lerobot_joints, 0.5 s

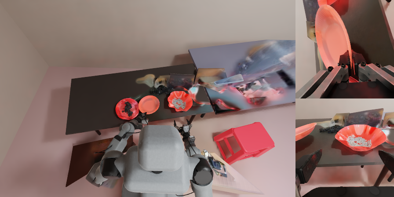R joints -103 76 34 127 13 -11 -5, 413 -206 143, 95 15 -29, 16 -99 -1, 100. L joints 67 -63 -9 -116 52 13 41, 490 78 82, 74 -38 -56, -62 -4 -78, 5. Camera -119 34 1328, 52 2 -85, 4 -100 0
{"right_j1.pos": -102.6, "right_j2.pos": 76.3, "right_j3.pos": 34.5, "right_j4.pos": 127.4, "right_j5.pos": 12.6, "right_j6.pos": -10.8, "right_j7.pos": -4.7, "right_grip.pos": 100, "left_j1.pos": 66.8, "left_j2.pos": -62.9, "left_j3.pos": -8.8, "left_j4.pos": -116.0, "left_j5.pos": 52.0, "left_j6.pos": 13.0, "left_j7.pos": 41.3, "left_grip.pos": 4}

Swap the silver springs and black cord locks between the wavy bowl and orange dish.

{"right_j1.pos": -102.6, "right_j2.pos": 76.3, "right_j3.pos": 34.5, "right_j4.pos": 127.4, "right_j5.pos": 12.6, "right_j6.pos": -10.8, "right_j7.pos": -4.7, "right_grip.pos": 100, "left_j1.pos": 60.5, "left_j2.pos": -66.0, "left_j3.pos": 3.8, "left_j4.pos": -112.0, "left_j5.pos": 67.8, "left_j6.pos": 18.6, "left_j7.pos": 45.4, "left_grip.pos": 0}
